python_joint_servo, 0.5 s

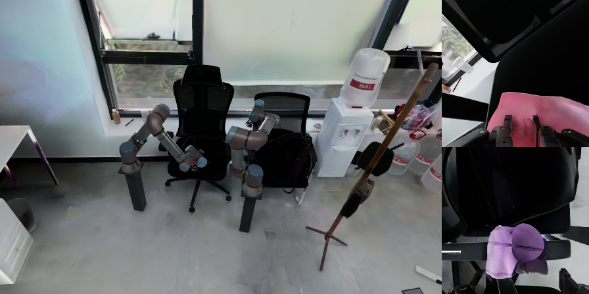R joints 79 -103 115 -102 -91 -110, 401 -444 410, 0 0 -100, -98 -17 0, 88. L joints -6 -55 106 -94 -53 -280, 249 71 167, 65 52 -55, 7 -76 -64, 27. Camera -1464 -446 1932, 73 11 -68, 19 -98 5
right.servo_j([1.376, -1.806, 2.015, -1.774, -1.582, -1.926])
right.gripper.move(0.088)
left.servo_j([-0.103, -0.959, 1.856, -1.645, -0.922, -4.890])
left.gripper.move(0.027)

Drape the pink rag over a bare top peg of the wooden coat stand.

left.servo_j([-0.105, -0.923, 1.852, -1.675, -0.918, -4.900])
left.gripper.move(0.000)
